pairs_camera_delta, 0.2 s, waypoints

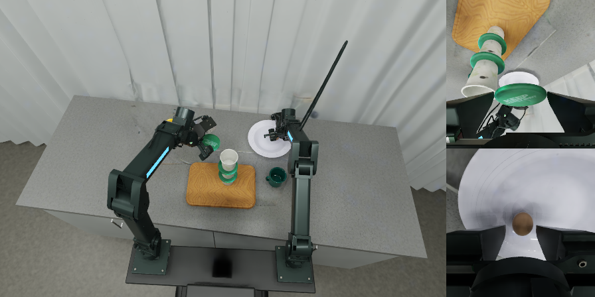R 276 -64 1342, -7 11 99, -98 16 -9, 42. L -67 -19 1034, 47 16 87, -53 -73 42, 82. Camera 1169, 0 -50 -87

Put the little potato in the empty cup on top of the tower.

R: position x=-2 y=+4 z=+7 rotation rx=-0.2 ry=-0.3 rz=-0.4 | L: position x=+0 y=+0 z=+0 rotation rx=+0.0 ry=+0.1 rz=+0.1 grip=-5
